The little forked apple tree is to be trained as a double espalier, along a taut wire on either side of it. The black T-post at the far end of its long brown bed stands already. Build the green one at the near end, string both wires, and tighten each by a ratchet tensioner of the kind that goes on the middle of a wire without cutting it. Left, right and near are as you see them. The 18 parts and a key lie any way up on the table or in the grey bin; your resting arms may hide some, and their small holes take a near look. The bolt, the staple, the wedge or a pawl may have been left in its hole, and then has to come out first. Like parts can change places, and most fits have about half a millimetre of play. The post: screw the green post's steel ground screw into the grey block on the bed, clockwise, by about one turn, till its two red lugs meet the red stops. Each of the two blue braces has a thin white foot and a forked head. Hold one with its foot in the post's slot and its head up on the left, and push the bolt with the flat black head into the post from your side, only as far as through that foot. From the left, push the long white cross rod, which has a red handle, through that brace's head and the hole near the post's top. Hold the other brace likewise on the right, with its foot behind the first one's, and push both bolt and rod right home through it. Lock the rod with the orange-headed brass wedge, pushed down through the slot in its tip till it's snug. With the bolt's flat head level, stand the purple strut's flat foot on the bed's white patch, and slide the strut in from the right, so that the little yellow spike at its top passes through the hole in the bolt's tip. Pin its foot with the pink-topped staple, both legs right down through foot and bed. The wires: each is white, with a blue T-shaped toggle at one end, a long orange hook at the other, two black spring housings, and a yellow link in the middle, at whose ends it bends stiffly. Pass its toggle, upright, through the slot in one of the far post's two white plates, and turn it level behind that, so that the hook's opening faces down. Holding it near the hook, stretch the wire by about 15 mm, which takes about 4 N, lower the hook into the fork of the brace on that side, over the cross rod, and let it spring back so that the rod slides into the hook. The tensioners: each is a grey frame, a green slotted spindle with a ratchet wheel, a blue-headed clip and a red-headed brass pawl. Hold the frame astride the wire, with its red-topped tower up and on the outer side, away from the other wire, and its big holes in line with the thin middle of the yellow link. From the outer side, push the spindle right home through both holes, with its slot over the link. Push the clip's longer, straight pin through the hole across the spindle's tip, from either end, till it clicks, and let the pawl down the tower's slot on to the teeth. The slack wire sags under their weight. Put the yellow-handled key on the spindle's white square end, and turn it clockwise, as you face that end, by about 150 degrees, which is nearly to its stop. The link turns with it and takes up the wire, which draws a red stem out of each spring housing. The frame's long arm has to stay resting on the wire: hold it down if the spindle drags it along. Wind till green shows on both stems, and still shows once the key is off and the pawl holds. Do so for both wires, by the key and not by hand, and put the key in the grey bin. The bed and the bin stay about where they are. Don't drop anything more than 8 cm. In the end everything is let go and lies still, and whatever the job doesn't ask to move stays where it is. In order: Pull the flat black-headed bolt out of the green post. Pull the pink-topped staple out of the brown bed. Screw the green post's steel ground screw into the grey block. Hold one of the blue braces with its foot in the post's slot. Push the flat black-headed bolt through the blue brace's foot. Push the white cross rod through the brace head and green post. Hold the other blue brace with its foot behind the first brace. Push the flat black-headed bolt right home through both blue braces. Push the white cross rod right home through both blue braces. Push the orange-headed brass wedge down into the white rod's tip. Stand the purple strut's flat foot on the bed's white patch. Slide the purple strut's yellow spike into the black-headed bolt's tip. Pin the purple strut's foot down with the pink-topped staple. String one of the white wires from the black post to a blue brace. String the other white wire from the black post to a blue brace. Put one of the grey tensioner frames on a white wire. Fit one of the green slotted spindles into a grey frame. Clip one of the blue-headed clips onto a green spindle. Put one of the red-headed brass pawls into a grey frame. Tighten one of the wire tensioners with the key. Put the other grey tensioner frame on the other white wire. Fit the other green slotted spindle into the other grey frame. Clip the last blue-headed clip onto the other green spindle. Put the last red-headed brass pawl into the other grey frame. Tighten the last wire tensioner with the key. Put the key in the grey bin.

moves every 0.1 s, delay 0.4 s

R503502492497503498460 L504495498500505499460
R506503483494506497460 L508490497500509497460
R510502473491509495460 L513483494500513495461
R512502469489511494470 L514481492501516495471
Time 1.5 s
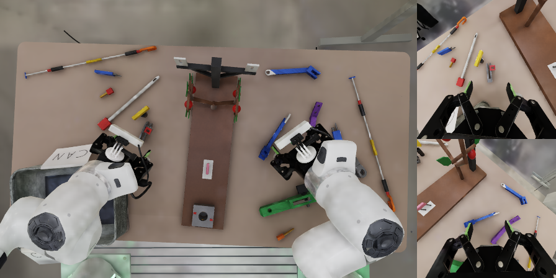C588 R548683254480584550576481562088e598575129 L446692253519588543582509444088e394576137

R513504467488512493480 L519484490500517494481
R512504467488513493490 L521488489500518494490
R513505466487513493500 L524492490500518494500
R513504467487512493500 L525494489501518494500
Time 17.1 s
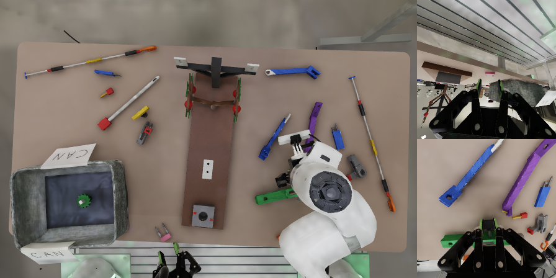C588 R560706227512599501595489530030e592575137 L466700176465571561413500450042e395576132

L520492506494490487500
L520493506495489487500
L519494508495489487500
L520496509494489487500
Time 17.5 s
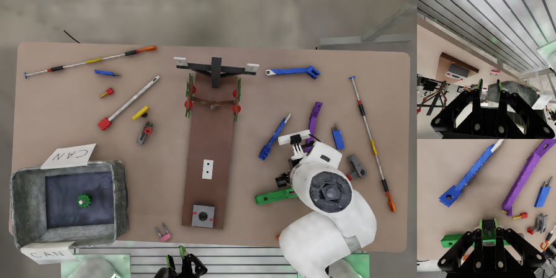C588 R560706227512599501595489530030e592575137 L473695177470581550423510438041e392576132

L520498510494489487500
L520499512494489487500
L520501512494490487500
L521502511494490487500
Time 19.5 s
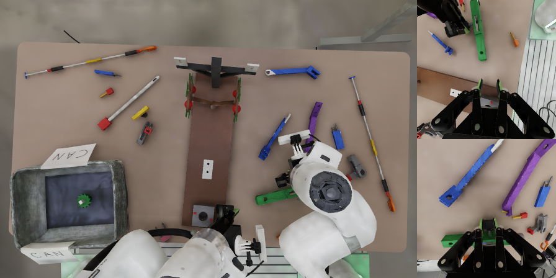C588 R560706227512599501595489530030e592575137 L515693201541590510511506401041e404577144

L510504504498497496500
L511505505498497495500
L509506504499498496500
L507503502499498497500
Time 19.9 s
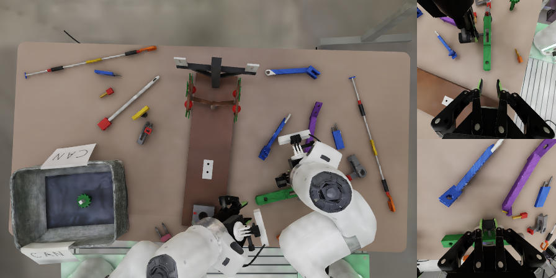C588 R560706227512599501595489530030e592575137 L522695204552585510522498403041e412578146

L505503501
L505505500
L506507500
L505506500
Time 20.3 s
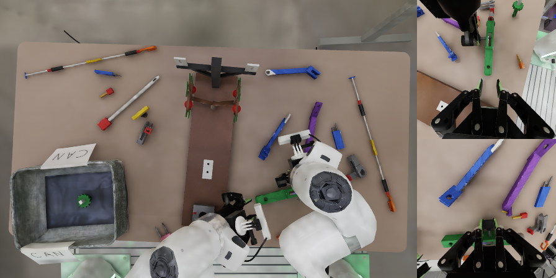C588 R560706227512599501595489530030e592575137 L525696206556582510526495404041e416579146

L503502500
hold
hold
hold
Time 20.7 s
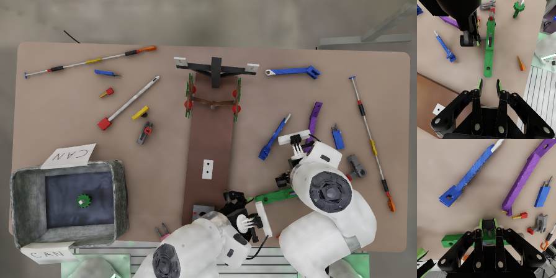C588 R560706227512599501595489530030e592575137 L526699206556582510526494404041e418580147

hold
L505506503500502501500
L509510506
L508511506
L507509503500501501500
L505506501
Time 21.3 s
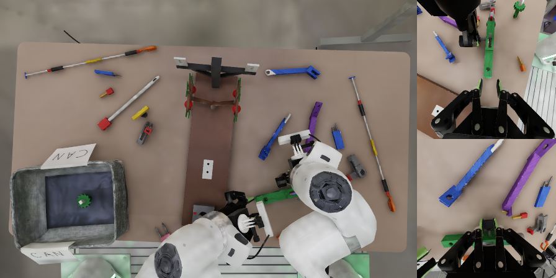C588 R560706227512599501595489530030e592575137 L527699206556582510525495403041e420580147

L506507503
L506508503
L505507501
L503504500
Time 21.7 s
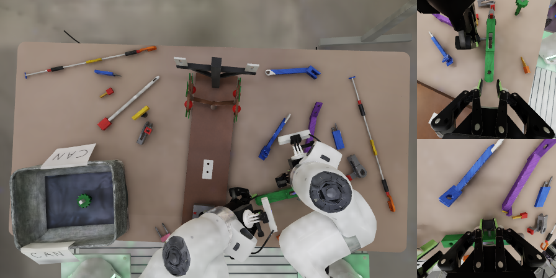C588 R560706227512599501595489530030e592575137 L530703208555583509524495403041e425582148

L503504501
L504505501
L504505501
L502503501500500500460
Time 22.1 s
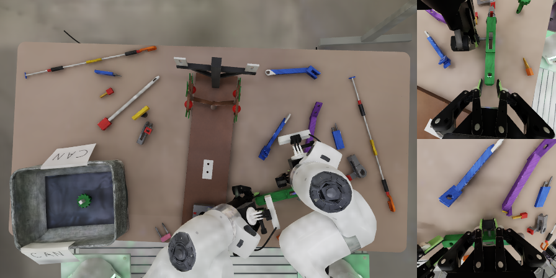C588 R560706227512599501595489530030e592575137 L531705208555583509524495403041e428584149

L501500501500500500460
L500500500500500500461
L500500500500500500471
L500500500500500500473
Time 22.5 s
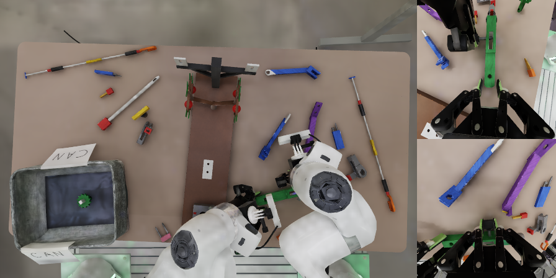C588 R560706227512599501595489530030e592575137 L532706208555583509523495403039e429584149

L500500500500500500473
L500500500500500500473
hold
hold
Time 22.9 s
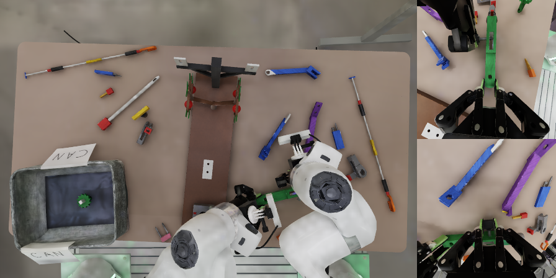C588 R560706228512599501595489530030e592576137 L532706208555583509524495403027e429584149

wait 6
R499500504
R498500509
R497500512
R497501512 L501500498
R498500509 L501501497
R498500508
R498501507
R499501507 L499500502
R499501505 L499500502
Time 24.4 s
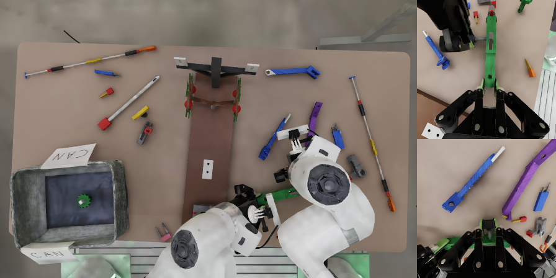C588 R559706231511599501595489530030e592576140 L532706208555583509523495403027e429584150

R500500502
hold
hold
hold
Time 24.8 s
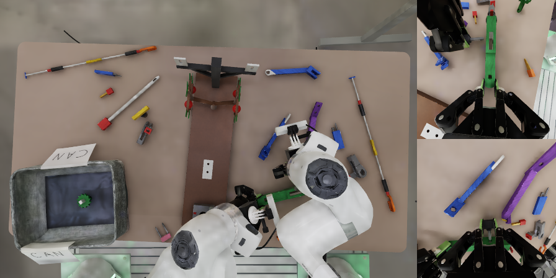C588 R558706234511599501595489530030e591576143 L532706208555583509524495403027e429584149

L500500500500500500515
L500500500500500500515
L500500500500500500515
L500500500500500500509
hold
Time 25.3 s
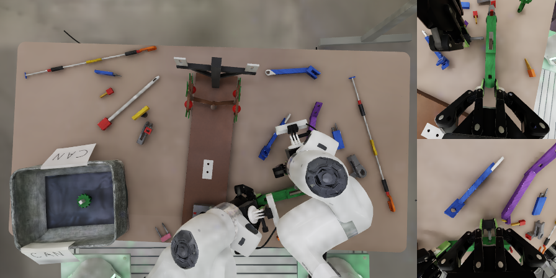C588 R558706234511599501595489530030e591576143 L532706208555583509524495403027e429584149

hold
hold
hold
hold
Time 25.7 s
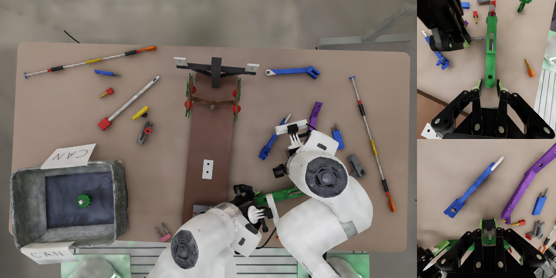C588 R558706234512599501595489530030e591576143 L532706208555583509524495403042e428584149

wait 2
L496494499
L492488499
L487481497
L485479495
L488485496
L490489497
L483490500
L473486501
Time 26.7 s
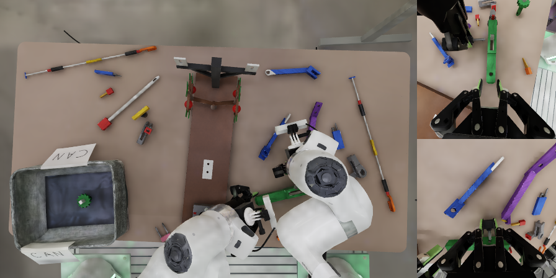C588 R558706234512599501595489530030e591576143 L528700208555583509524495403042e423581148

L465484502
L464485502
L466487503
L480493501
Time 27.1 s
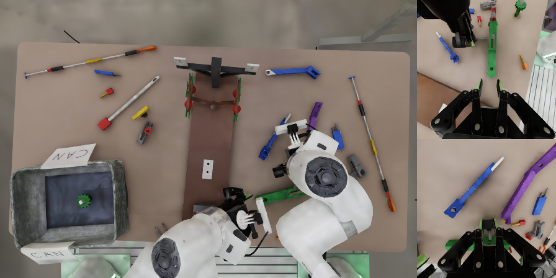C588 R558706234512599501595489530030e591576143 L521695209555583510524495403042e413579147

L479493501
L475492502
L463487504
L475489501
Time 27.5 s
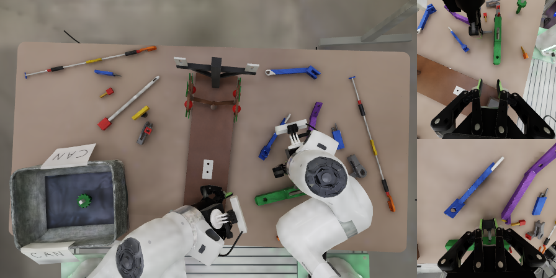C588 R558706234512599501595489530030e591576143 L508690211555583509524495403042e400576144

L478492501498497502500
L476492502498493503500
L464487504498491504500
L475490500498495502500
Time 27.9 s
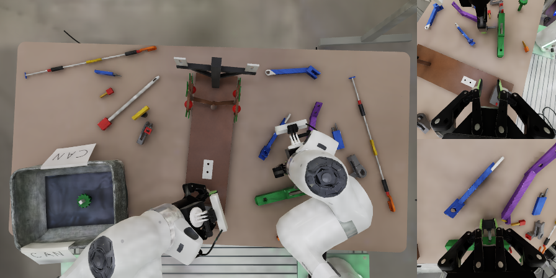C588 R558706234512599501595489530030e591576143 L497686213555583509524495403042e390576140

L478493500498495503500
L475493503498491503500
L463488505498489505500
L475490500498494503500
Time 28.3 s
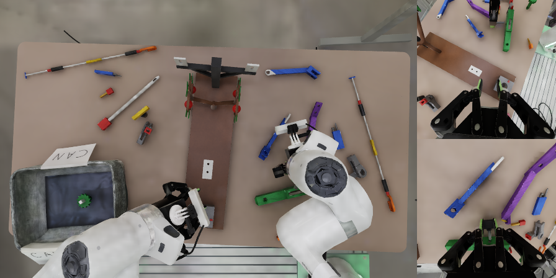C588 R558706234512599501595489530030e591576143 L487682215551585512533493406042e382577133

L479492500498494503500
L475493503497491503500
L463488505497489505500
L475490501498494503500
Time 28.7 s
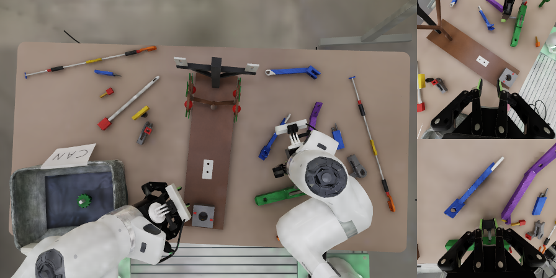C588 R558706234512599501595489530030e591576143 L476678217546588515546491411042e377579123

L479493501499494503500
L475493503498491504500
L462488505498489505500
L476489501498493503500
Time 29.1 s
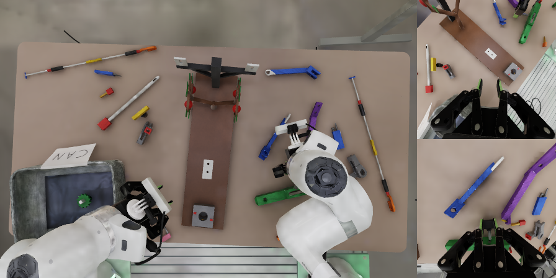C588 R558706234512599501595489530030e591576143 L465674219541590517555491417042e375581115

L479492501498494503500
L474493503497491504500
L463487506497489505500
L476490502498493503500
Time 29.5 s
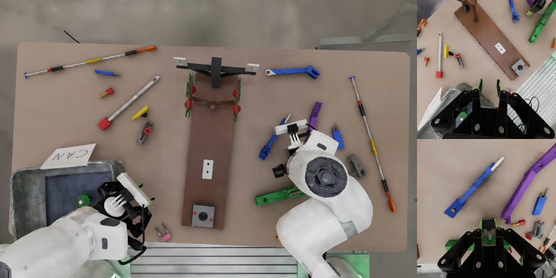C588 R558706234512599501595489530030e591576143 L454670221535592519565491425042e375584108

L479493501498494503500
L474493503498491504500
L462487505497489505500
L476490502498493503500
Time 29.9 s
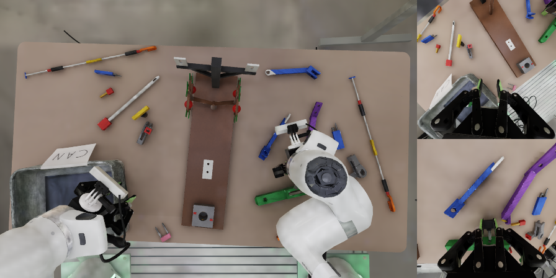C588 R558706234512599501595489530030e591576143 L443666223528594519575491434042e377586102

L479492502498494503500
L473492503498491504500
L462487505497489505500
L476491502498493503500
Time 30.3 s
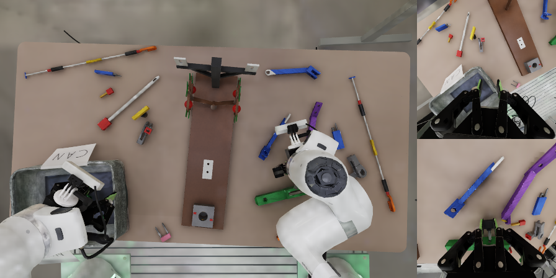C588 R558706234512599501595489530030e591576143 L433662225522596519582493443042e379586100

L479493502498494503500
L473492503498491504500
L466488504497490504500
L471489504497491503500
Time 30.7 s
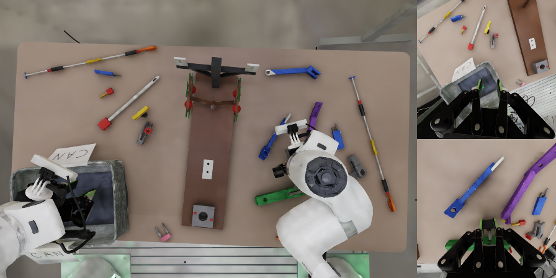C588 R558706234512599501595489530030e591576143 L422658227516597519589495454042e382587098

L475492504497492504500
L478493503498494504500
L483494501498495502500
L492497500499497501500
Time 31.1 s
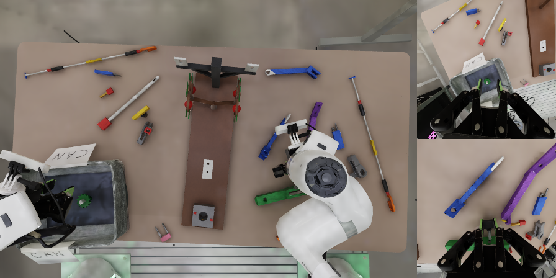C588 R558706234512599501595489530030e591576143 L411655228510598518594497466042e385586098

L497500500
R500495500
R500489500
R491482497500495501490
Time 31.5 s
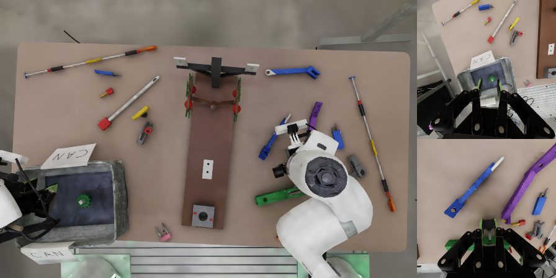C588 R558706234512599501595489530030e591576143 L405653229506599516596499472042e387585099

R482478493499490502490
R472483490499486503490
R469488490499483503490
R480495493499489502490
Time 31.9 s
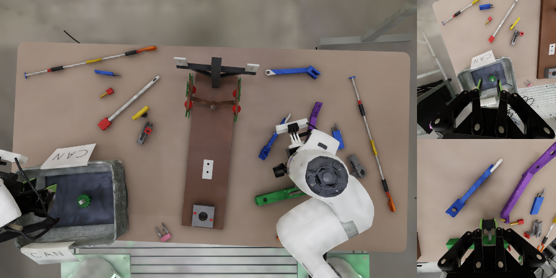C588 R557703234512599501594489532030e591576141 L405653229505599516596499472042e387585100

R479496493499489502490
R474494492499485502490
R475496492500489502490
R477497492500489502490
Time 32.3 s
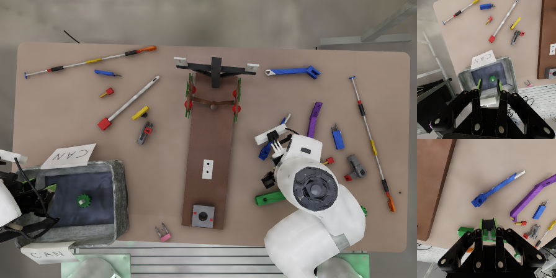C588 R545698231508600502586492551030e591576138 L405653229505599516596500472042e387585100

R475497493499485502490
R476496493499489502490
R475496493499489502490
R475496493499485503490
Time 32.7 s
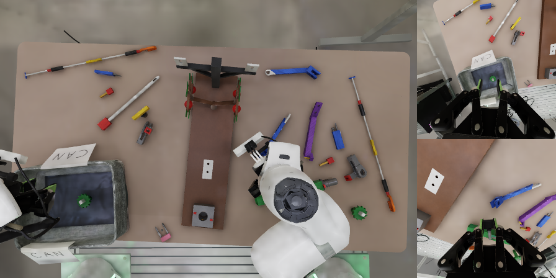C588 R537696228506600503575494566030e590576138 L405653229505599516596500472042e387585100

R476498493499489503490
R476498493499489502490
R474498494499485502490
R475498493499489502490
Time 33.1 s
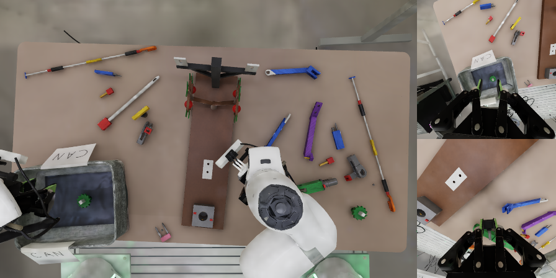C588 R525694226502600503559496580030e589576139 L405653229505599516596500472042e387585100

R476499492499489502490
R475498493499485502490
R475499493499489502490
R476500493499489502490
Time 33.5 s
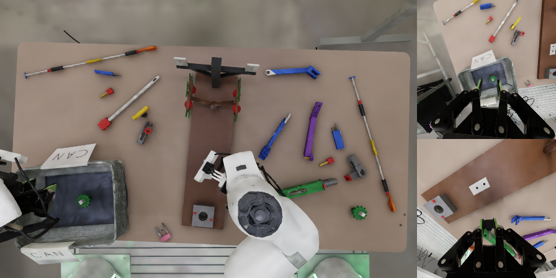C588 R514693222499600502545499589030e587576142 L405653229505599516596500472042e387585100

R474500493500485502490
R475499493500489502490
R476501493499489502490
R475502495499485502490
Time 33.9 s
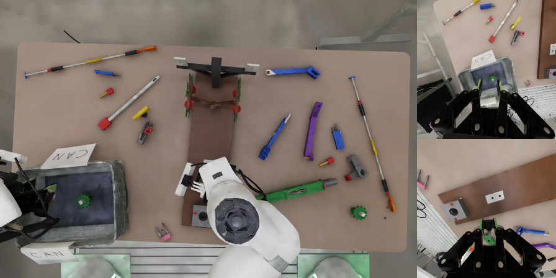C588 R505693220497600501527500596030e585577145 L405653229505599516596500472042e387585100

R476501494499489502490
R475502492499489502490
R475501494500484502490
R476502493499488502490
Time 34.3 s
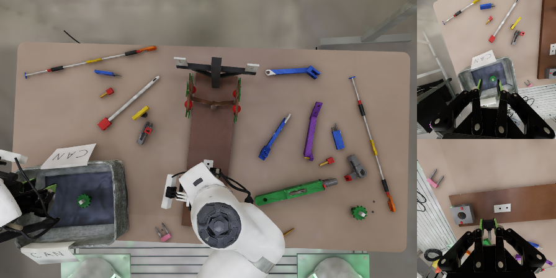C588 R494693217494600499507501600030e582578149 L405653229505599516596500472042e387585100

R476503494499489501490
R475502494500485502490
R476501492499489502490
R477504493499489501490
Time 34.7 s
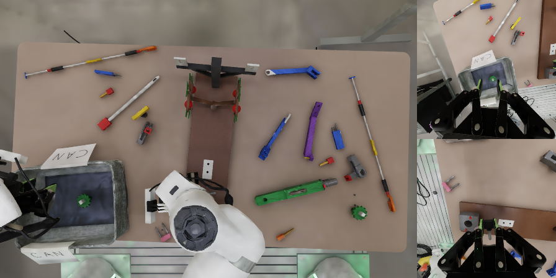C588 R483694214492600497489502599030e578580154 L405653229505599516596500472042e387585100

R474504495500485502490
R475503493499489502490
R477505493499489501490
R478505496500485501490
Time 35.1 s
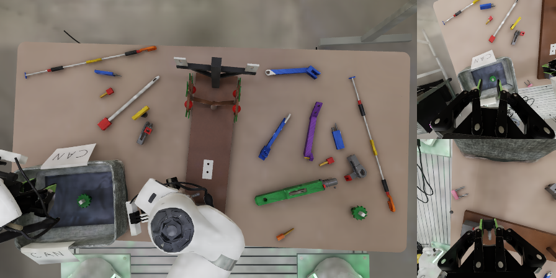C588 R474695212490599495471502596030e574583159 L405653229505599516596500472042e387585100

R477505493499488501490
R484510496499493501490
R491512499500495501490
R489513497500495501490
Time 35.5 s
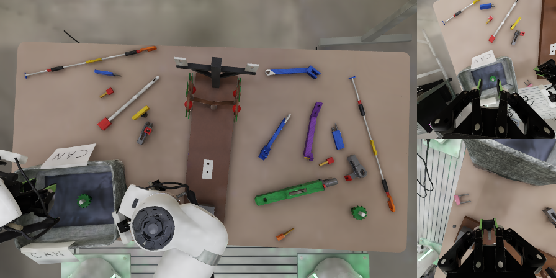C588 R463697209489599492452502588030e570587164 L405653229505599516596500472042e387585100

R492509498500497501490
R497506501
R500507502
R500509500
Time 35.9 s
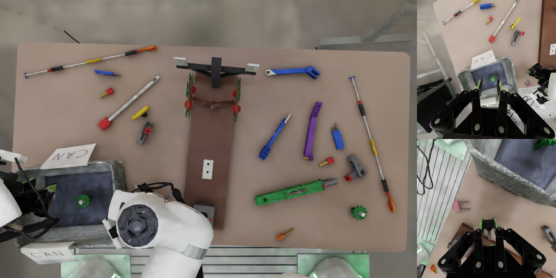C588 R457702207489599490444503583030e566591169 L405653229505599516596500472042e387585100

R499506501
R500504501
R500505501
R500508501
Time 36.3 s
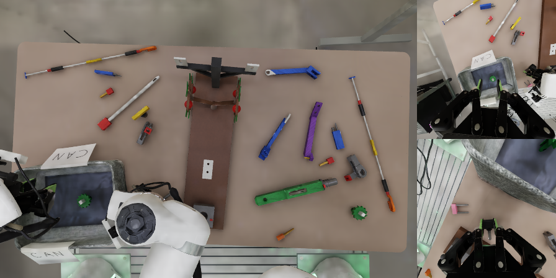C588 R457706207489599489444503583030e564592170 L405653229505599516596500472042e387585100

R499509501
R500505500
R500501500
hold
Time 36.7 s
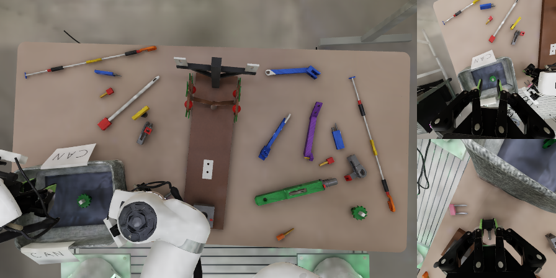C588 R457707207489599489444503583030e564593171 L405653229505599516596500472042e387585100

hold
R500500500501500500515
R500500500501500500515
R501500500500500500515
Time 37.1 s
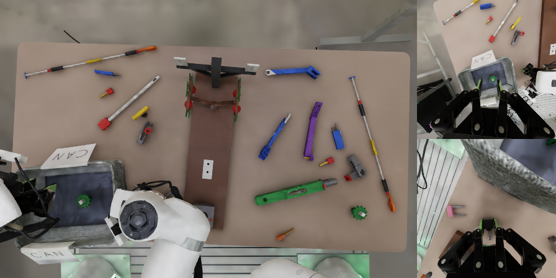C588 R456709207489599489444503583030e563594172 L405653229505599516596500472042e387585100

R501500501500500500509
hold
hold
hold
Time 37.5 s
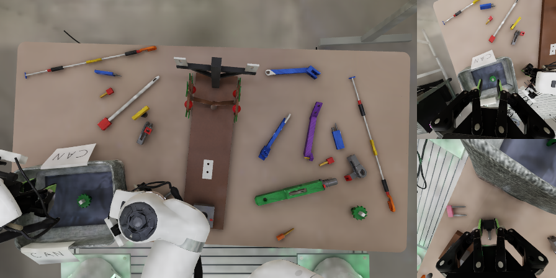C588 R456709207489599490444502583045e563594171 L405653229505599516596500472042e387585100

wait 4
R501493501
R502486501
R503477502
R503475501
R501486501
